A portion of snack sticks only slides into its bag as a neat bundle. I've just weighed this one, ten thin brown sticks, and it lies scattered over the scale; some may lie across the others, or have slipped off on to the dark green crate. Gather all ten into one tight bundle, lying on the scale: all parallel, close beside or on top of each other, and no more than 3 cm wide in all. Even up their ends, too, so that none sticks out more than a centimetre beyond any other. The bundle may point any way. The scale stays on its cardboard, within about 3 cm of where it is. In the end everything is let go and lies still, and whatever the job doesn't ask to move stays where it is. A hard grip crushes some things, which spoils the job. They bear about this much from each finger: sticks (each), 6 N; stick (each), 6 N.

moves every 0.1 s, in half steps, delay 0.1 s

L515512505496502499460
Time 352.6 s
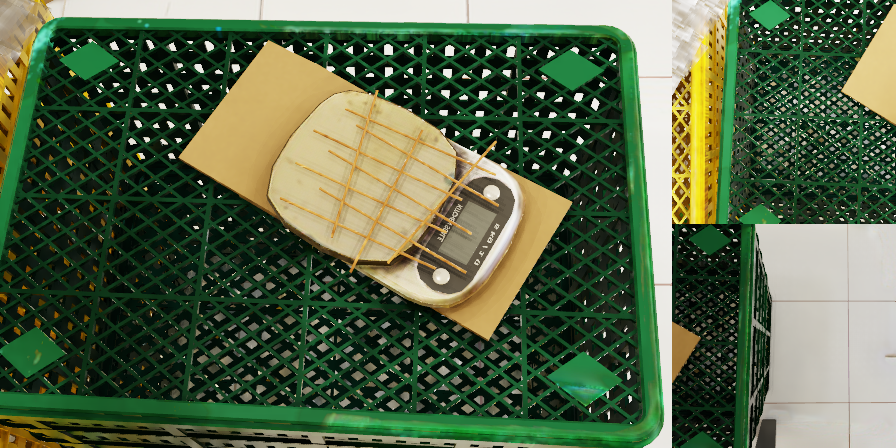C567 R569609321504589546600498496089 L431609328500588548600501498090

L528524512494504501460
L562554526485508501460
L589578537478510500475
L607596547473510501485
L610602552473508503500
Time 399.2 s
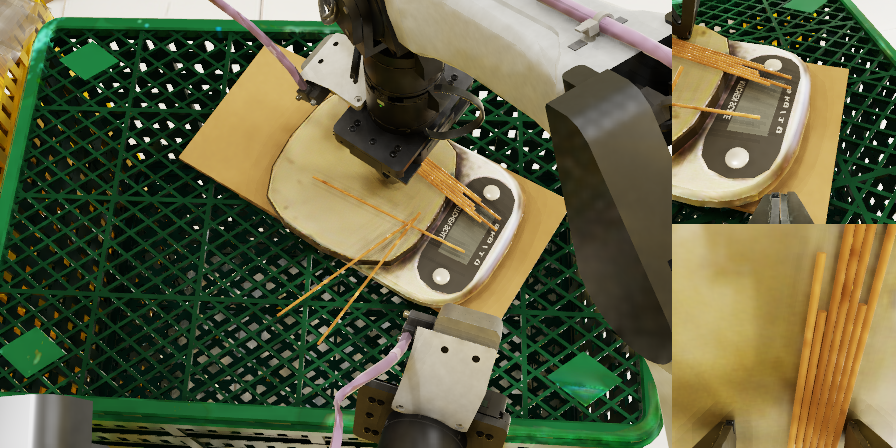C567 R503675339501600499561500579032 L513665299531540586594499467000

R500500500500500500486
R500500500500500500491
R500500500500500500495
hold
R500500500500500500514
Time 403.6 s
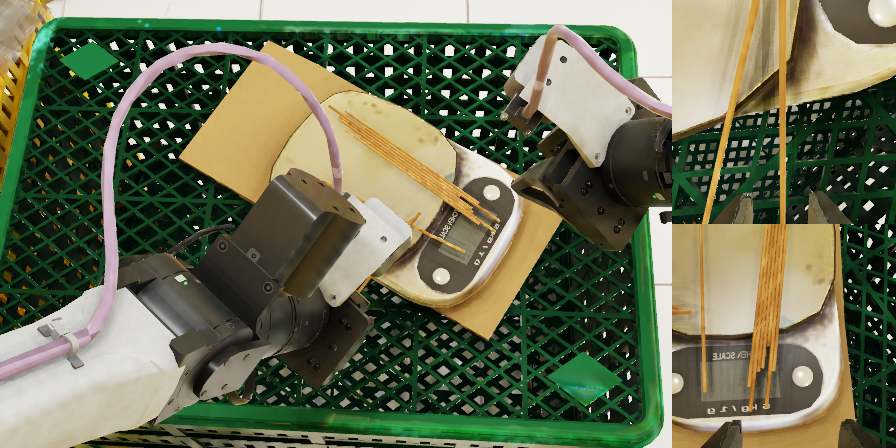C567 R527654326448577536558501581032 L490676308533589532570500429019

L509524506505504497500
L507516503
L504512501
L499512496
L497512493
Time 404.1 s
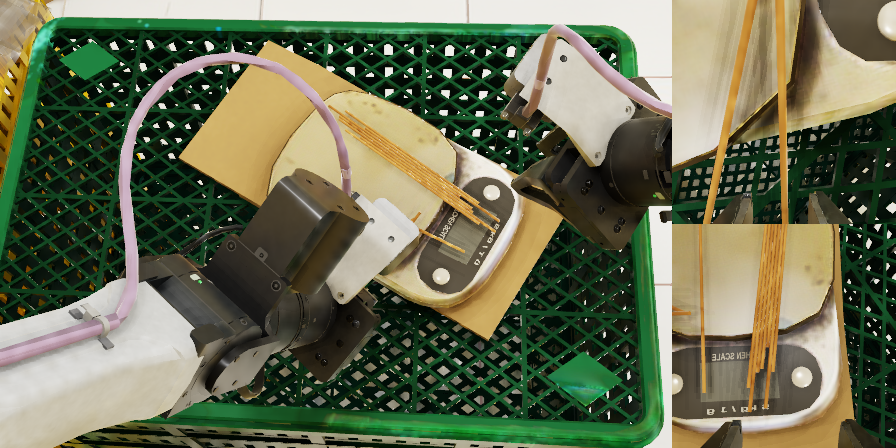C567 R527654327448577536558501581032 L492679310535587533569500427019

L496512491
L494514491
L494512491
L497508495
hold
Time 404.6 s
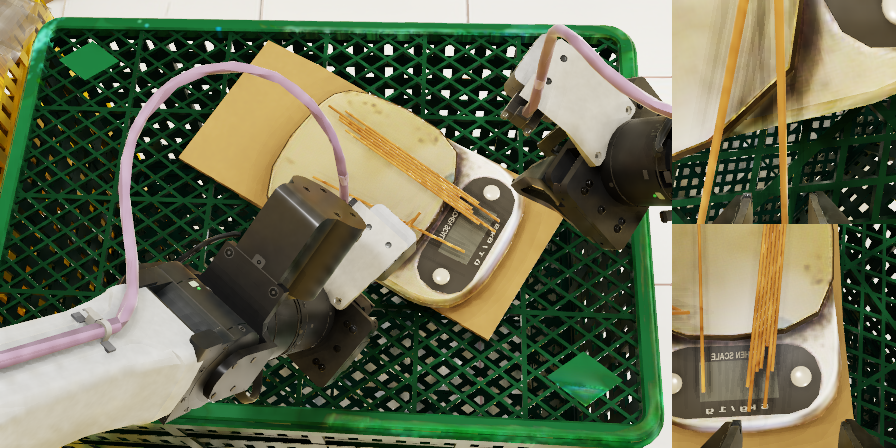C567 R527654327448577536558501581032 L491680309535588533569500427019

hold
hold
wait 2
L498500498
hold
L498500498500500500486
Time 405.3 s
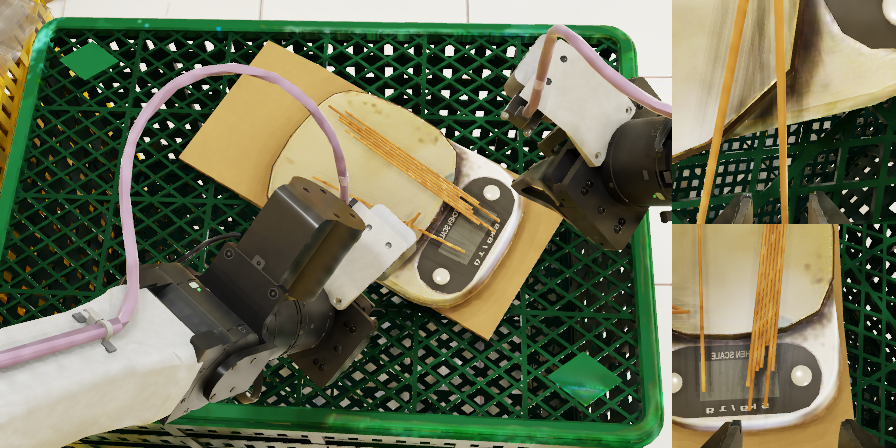C567 R527654327448578536558501581032 L492680309535588533569500427019

L498500500500500500486
L498500500500500500495
hold
hold
hold
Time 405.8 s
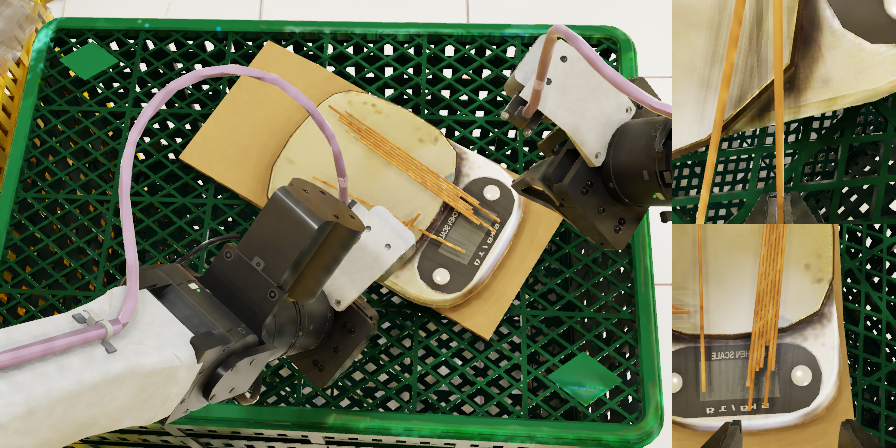C567 R527654327448578536558501581032 L491680309535588533569500427002

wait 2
L498494498
L499488496
L495474493495500503500
L495460493493498507500
L500444500480494519500
L506428509472492529500
L508426512460486539500
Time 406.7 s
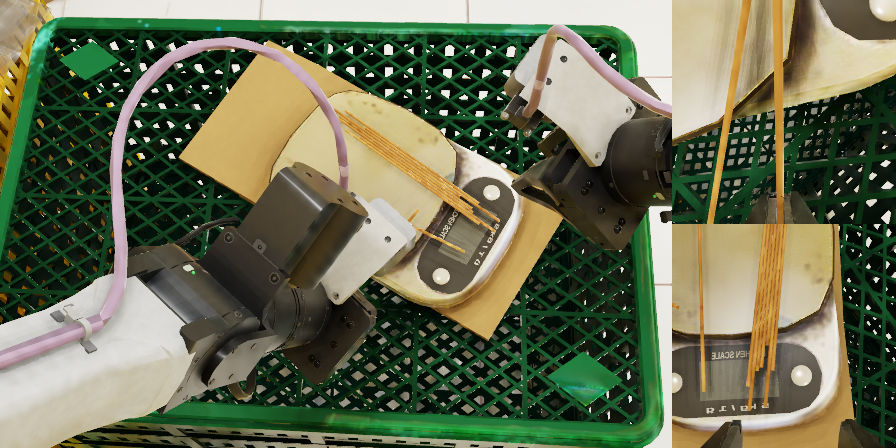C567 R527654327448578536558501581032 L492674309531590529569500427002

L494442501448480549500
L481468494446458547500
L475480491449438541500
L476492499460410529500
L483498513472390519500
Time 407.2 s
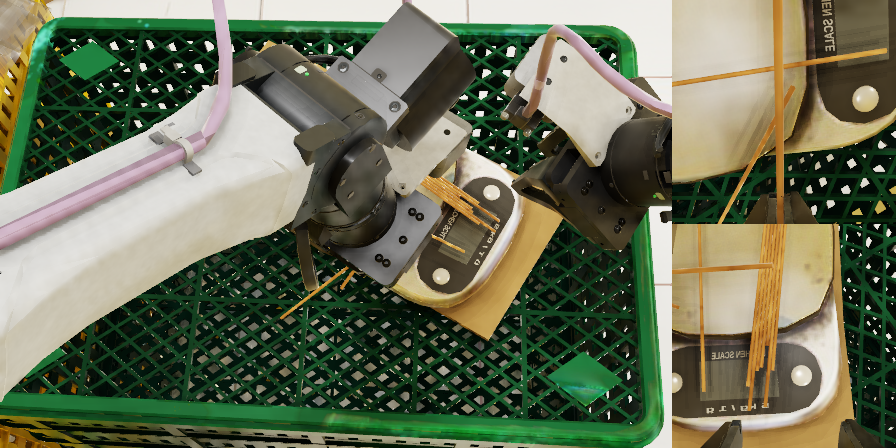C567 R527654327448578536558501581032 L498662316510599509584497445002

L492502523481376513500
L497502534486368510500
L502500543488364508500
L505500546491362506500
L504500544491362506500
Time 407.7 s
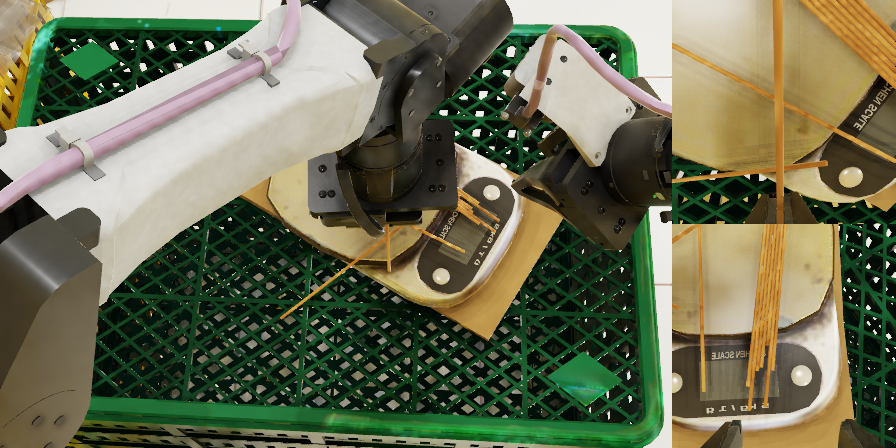C567 R527654327448578536558501581032 L501663323503600504600496508002

L504502542489362506500
L500502533489380504500
L497504524489398504500
L493504507489430506500
L492502500491454506500
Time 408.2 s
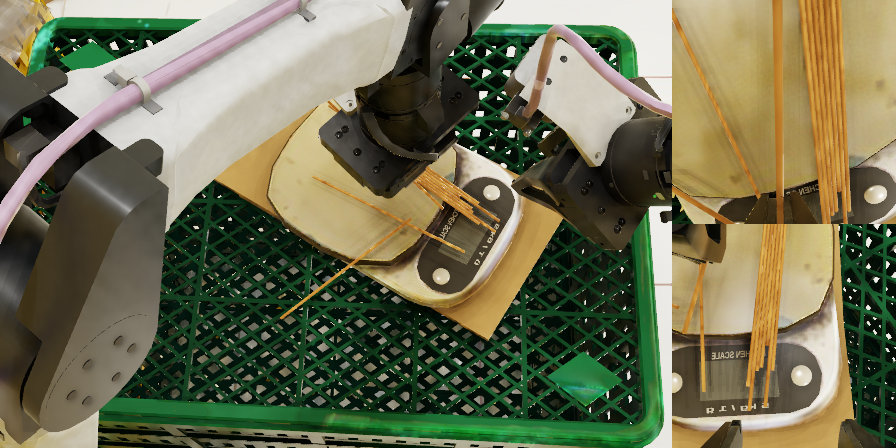C567 R527654327448578536558501581032 L504663332502600503569496573002

L489502494491472506500
L489504494493482507500
L489502494493488507500
L489502496493490505500
L491502496493494505500
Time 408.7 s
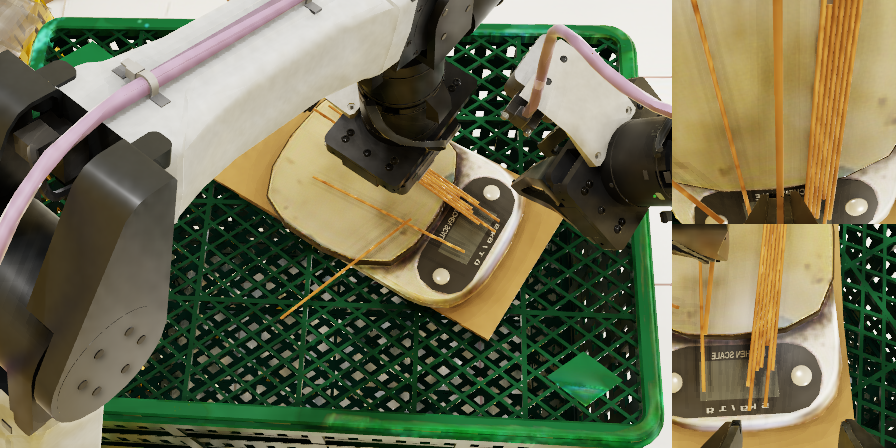C567 R527654327448578536558501581032 L503663332502600502561497579002

L493504497495496503500
L496502497
hold
hold
hold
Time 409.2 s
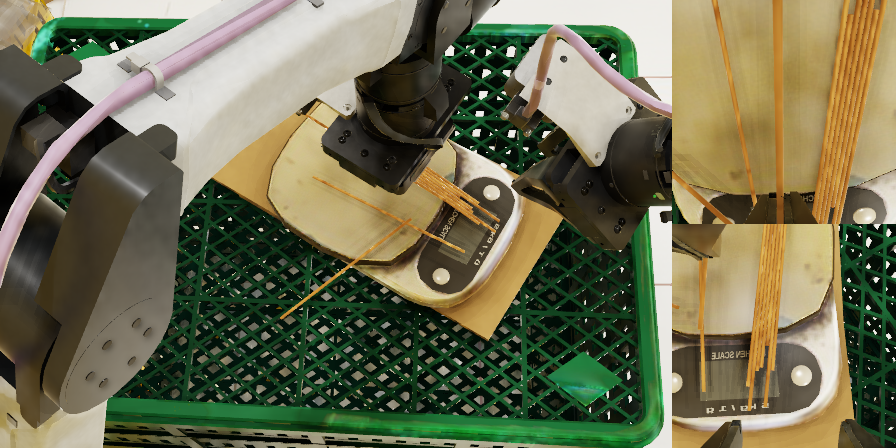C567 R527654327448578536558501581032 L502664331500600499559501581002

hold
L502508502
L503516505
L505534507
L506552511
L504558509
L503558507
L501542504
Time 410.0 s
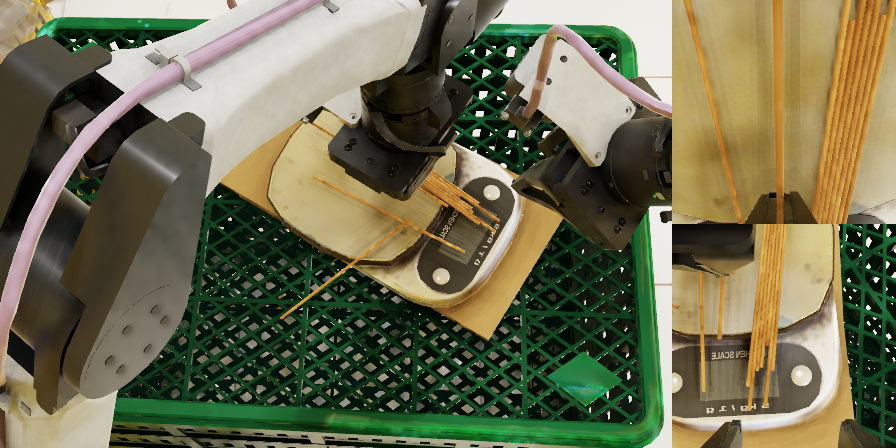C567 R527654327448578536558501581032 L503671332499600499559502581002

L501530504
L501520504502502498508
L500514502502502500508
L498514500500502500505
L496512499
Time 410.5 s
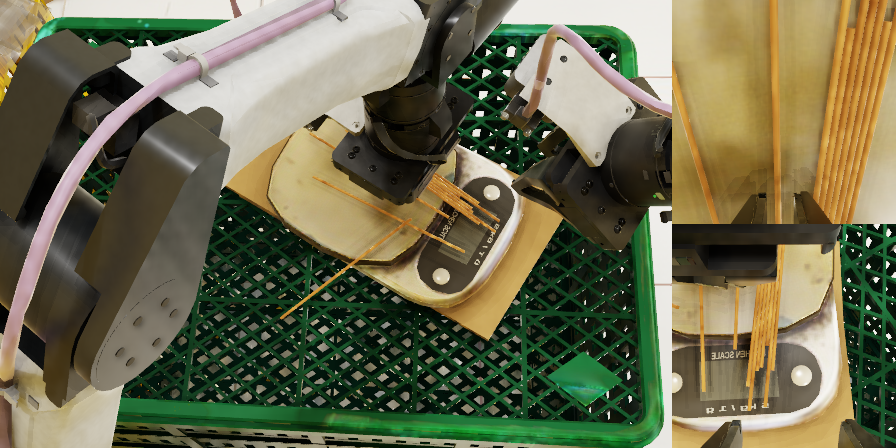C567 R527654327448578536558501581032 L504673333500600500559500581009

L496504499
L496494497
L495468495
L495444495500506502500
L481430484500526500511
L468424474502548498511
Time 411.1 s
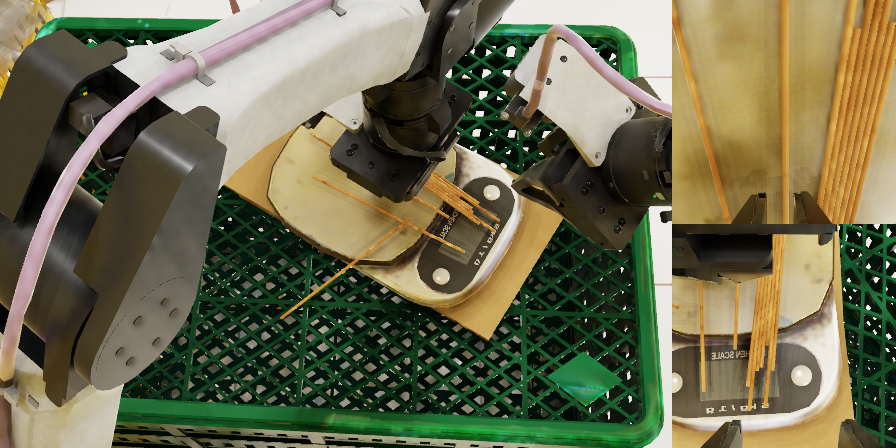C567 R527654327448578536558501581032 L503670333499600499561502579014

L444438451502578498506
L429450437504602499500
L431474436509620504500
L444490451520628504500
L463504468535632501500
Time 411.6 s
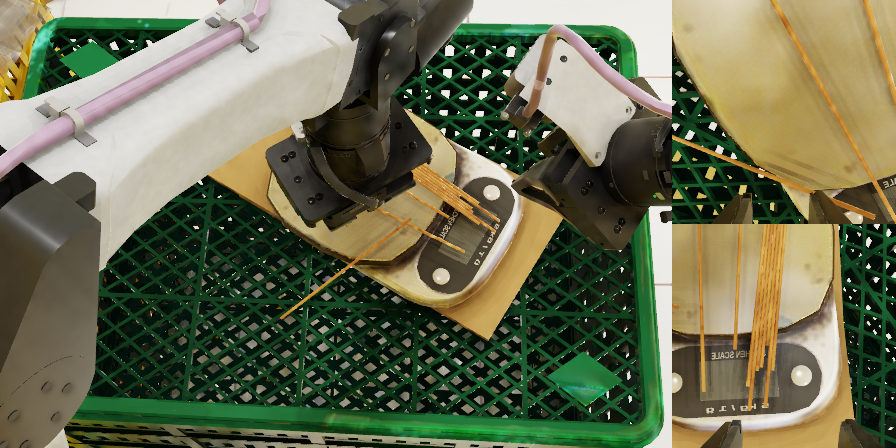C567 R527654327448578536558501581032 L490664320498600498593503536019

L475512483545634497500
L489512492553638488500
L500510502559638481500
L507510507558636473500
L513508509557636466500
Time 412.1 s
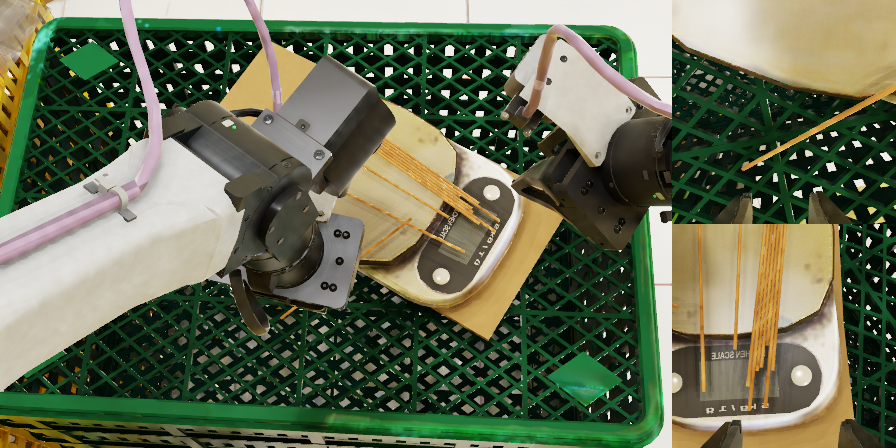C567 R527654327448578536558501581032 L482670311506599514594499466019

L518502512550622463500
L524496511544612462500
L534486515537584468500
L536480513529560475500
L536476513524538480500
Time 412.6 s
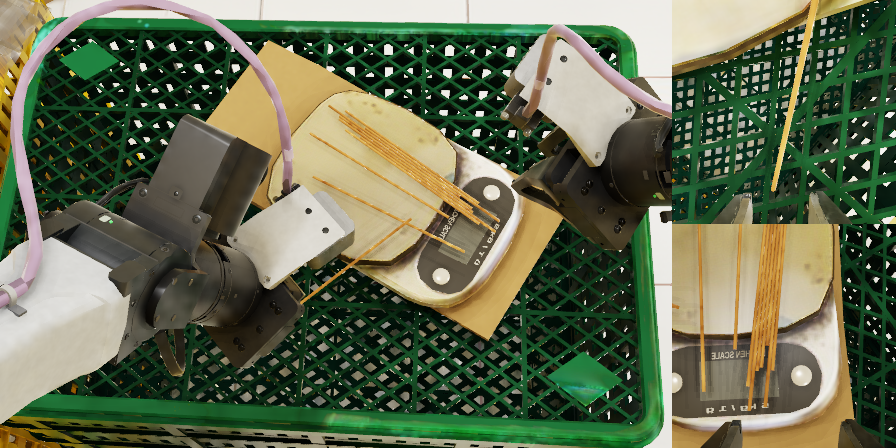C567 R527654327448578536558501581032 L479675308534592518556496417019

L528476512520524483500
L520480510515514487500
L517482509512510490500
L513486509510506492500
L507492507505502495500
